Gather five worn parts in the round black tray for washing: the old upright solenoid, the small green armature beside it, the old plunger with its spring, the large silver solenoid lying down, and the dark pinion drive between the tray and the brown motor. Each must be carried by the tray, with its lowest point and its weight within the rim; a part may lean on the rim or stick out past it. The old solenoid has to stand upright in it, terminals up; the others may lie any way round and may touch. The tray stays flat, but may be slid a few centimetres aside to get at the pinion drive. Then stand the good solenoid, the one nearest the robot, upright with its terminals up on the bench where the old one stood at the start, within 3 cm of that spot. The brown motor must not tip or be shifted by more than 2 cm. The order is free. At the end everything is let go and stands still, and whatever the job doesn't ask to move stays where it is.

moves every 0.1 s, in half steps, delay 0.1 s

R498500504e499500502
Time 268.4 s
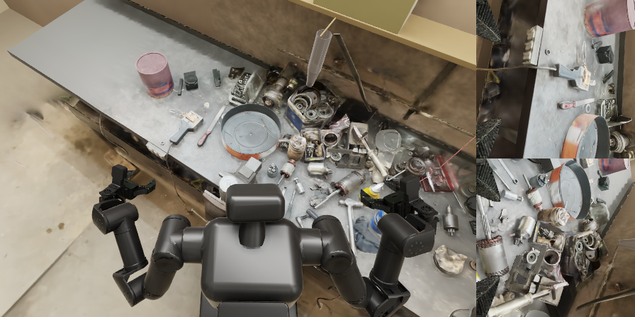C561 R620753367471558576594500535095e606765271 L397788396530558576593502462095e418773279

R495502513501498503500e501504509
R488506530504496506500e501508518
R483508547506494511500e499512528
R474508558507492514500e502514538
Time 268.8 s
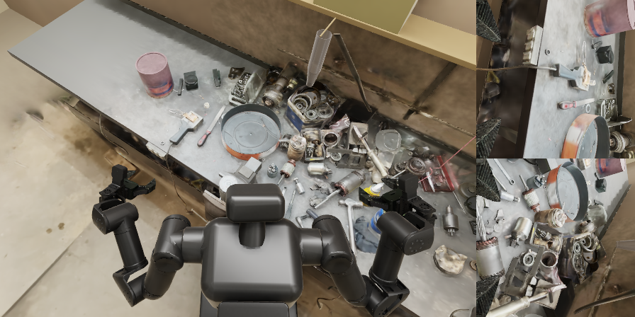C561 R618754370468556577593502537095e606766273 L397788396530558576593502462095e418773279

R466508572509490515500e502516546
R454508585510488517500e501516555
R441506595509486519500e502516564
R429504603509484521500e502514572
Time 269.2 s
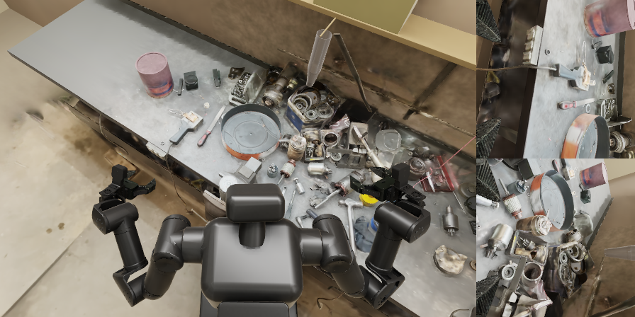C561 R611756385457547577590510543095e606768282 L397788396530558576593502462095e418773279

R415500610509482521500e500510578
R402496611509482521500e500508582
R389492612506482522500e498502588
R377490607502482520500e498496592
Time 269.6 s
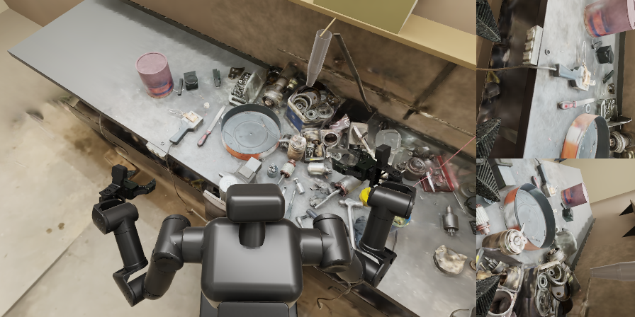C561 R593757407442536574582521554095e606770297 L397788396530558576593502462095e418773279

R368486603500480515500e499490597
R359484595499480513500e498482599
R354486585495482511500e497476596
R355494572491482507500e495470595
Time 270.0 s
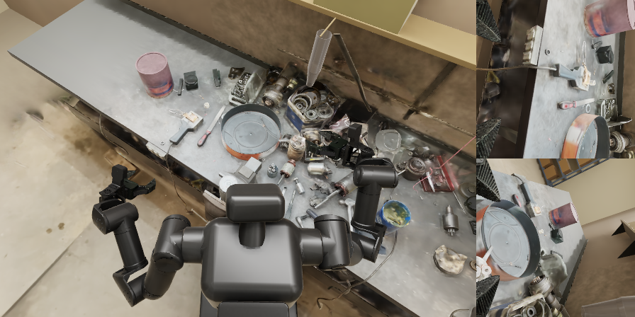C561 R566756427430529565572531563095e605768315 L397788396530558576593502462095e418773279

R362498562489484500500e494462593
R368504551487486495500e495456589
R378514543486490492500e493452584
R395524534484494487500e494448578
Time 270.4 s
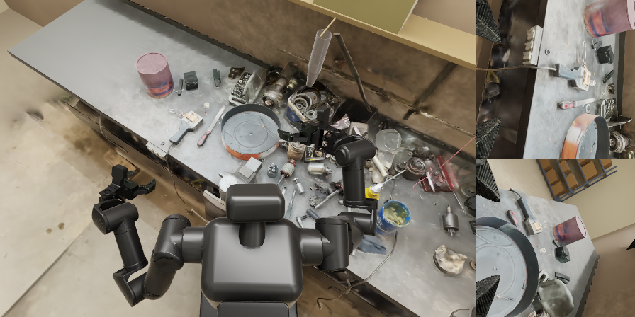C561 R538758438424535555565537566095e604761333 L397788396530558576593502462095e418773279

R413534527482496482500e493444573
R436540523483498478500e495440569
R458546522483502473500e496438561
R483550521484506472500e497436555
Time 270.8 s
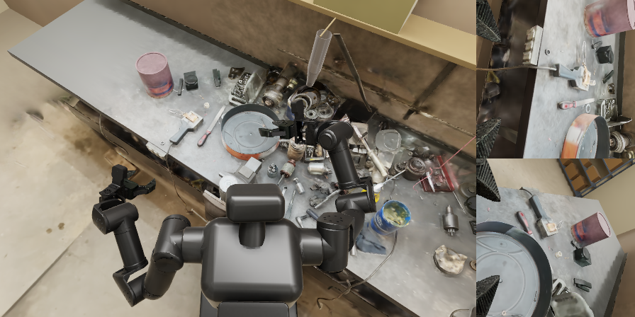C561 R521766443429551548569538562095e602751346 L397788396530558576593502462095e418773279

R504548521485510468500e497436549
R526548522486514466500e498438542
R540542523488514467500e498440536
R557536524490516468500e498442530
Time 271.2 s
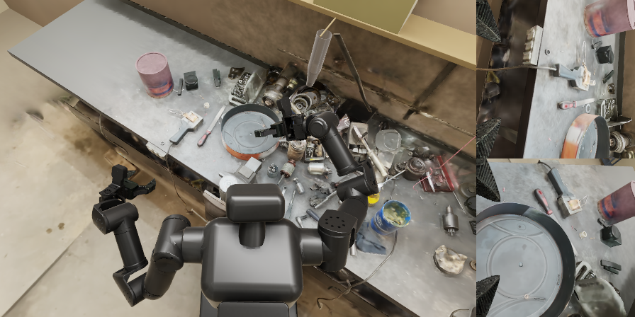C561 R523777446446571545580528552095e602739355 L397788396530558576593502462095e418773279

R566528523492518468500e501446524
R573522522493518471500e500450520
R574516520494516474500e499456517
R573508517495516476500e499460513
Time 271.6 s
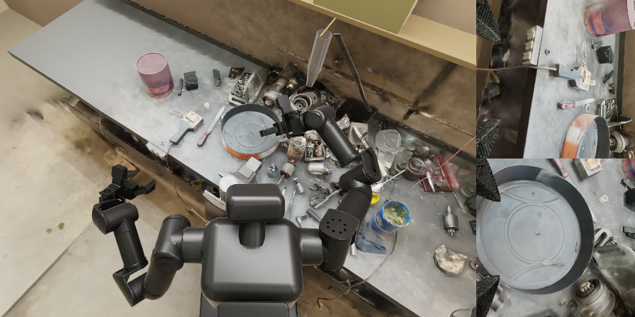C561 R535784449468583545590513541095e601729360 L397788396530558576593502462095e418773279

R564502514496514479500e500466511
R554500512496512483500e501472509
R540498508498510488500e500480504
R527498507500506494500e502488501
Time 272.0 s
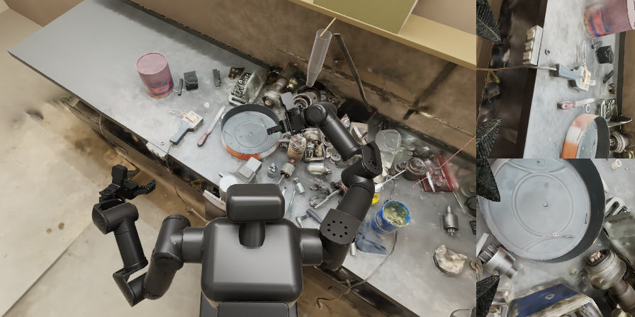C561 R546785451483588544595502532095e601724362 L397788396530558576593502462095e418773279

R514500504e502494501
R506500502
hold
hold
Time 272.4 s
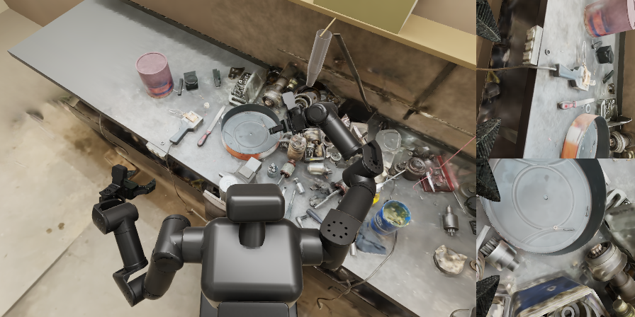C561 R549785451485588545595501530095e602723362 L397788396530558576593502462095e418773279

hold
R500510522503500499487
R496520542506502500487
R483540571509504504489
R478554595513504505494
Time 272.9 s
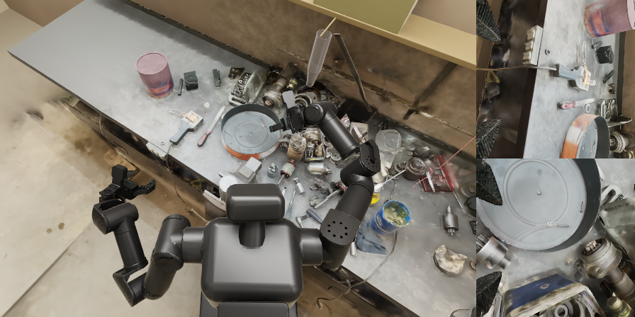C561 R549788458485586548596500529085e598723363 L397788396530558576593502462095e418773279

R475572596514502504500
R474580589512502503500
R476588557
R478588532
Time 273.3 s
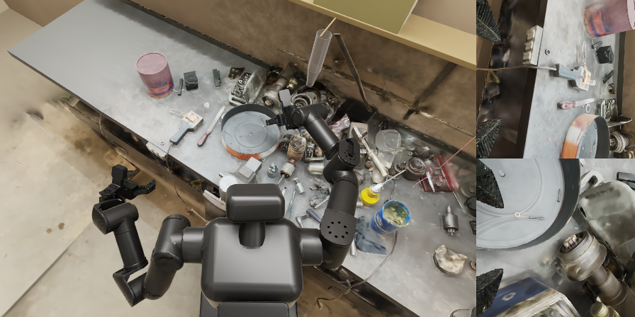C561 R545802478484581557596501527082e584726368 L397788396530558576593502462095e418773279

R474558511
R469532496
R464510494
R463506489
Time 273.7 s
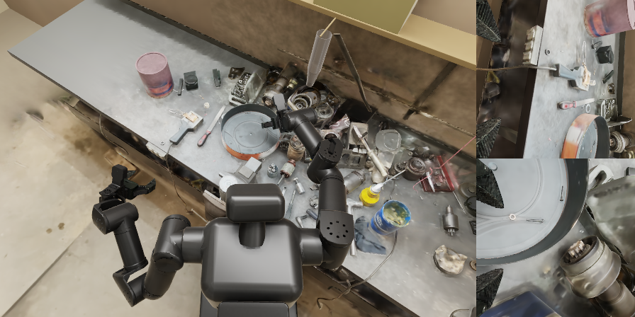C561 R541811480484581557596500527082e572728370 L397788396530558576593502462095e418773279

R458502487
R452502486
R452502486
R454502485
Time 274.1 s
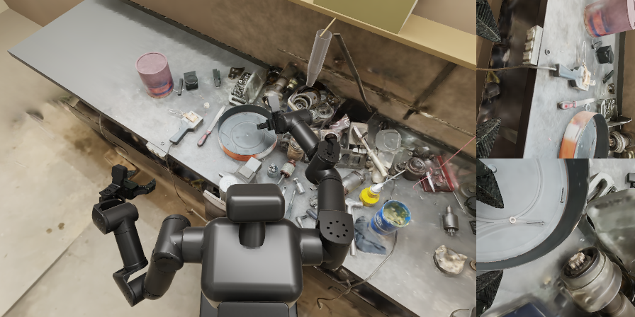C561 R535811479485581557597499526082e570729370 L397788396530558576593502462095e418773279

R468502489
R481502494
R491502496
R493502497
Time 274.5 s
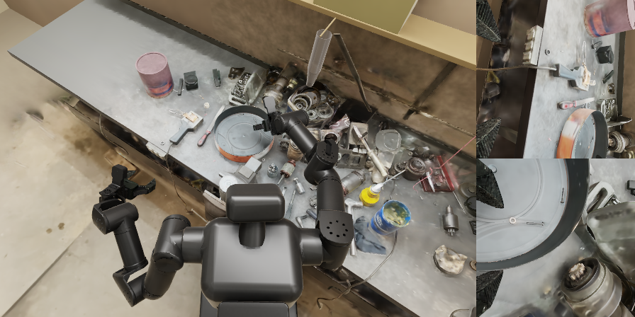C561 R531812477485581557596500527082e570729370 L397788396530558576593502462095e418773279

R493502497
R493502497
R493502497
R494502498
R496500498
hold
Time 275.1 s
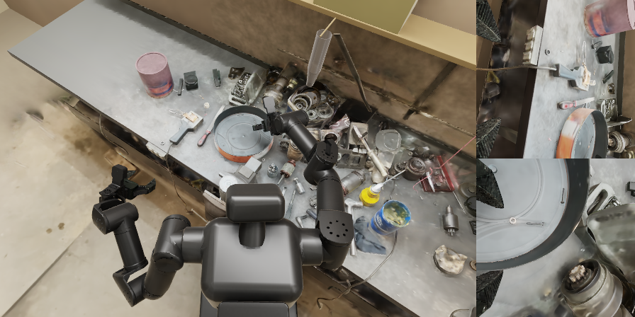C561 R530812477484581556596500527082e570729370 L397788396530558576593502462095e418773279

hold
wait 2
R503486497
R508470492
R528460484495502496500
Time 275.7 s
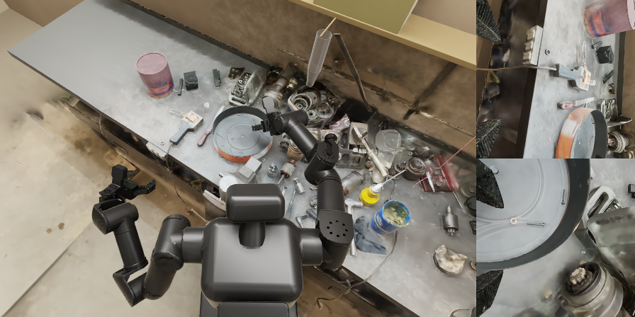C561 R529810476484581556596500527082e571729370 L397788396530558576593502462095e418773279

R547460476488504493500
R571458465479506487500
R590458451473508482500
R599462450472510480500
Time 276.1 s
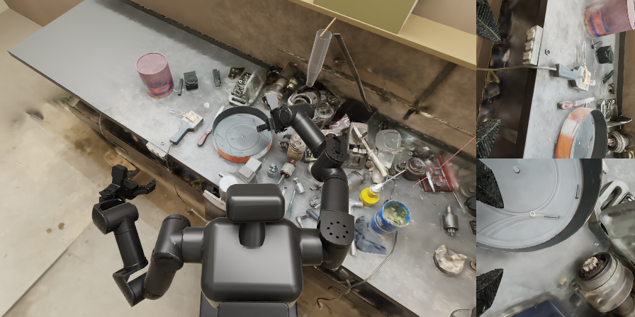C561 R538805467490589544596497526082e575724371 L397788396530558576593502462095e418773279

R596466451471510481500
R570474462478508486500
R550476478486506488500
R528488490492502492500
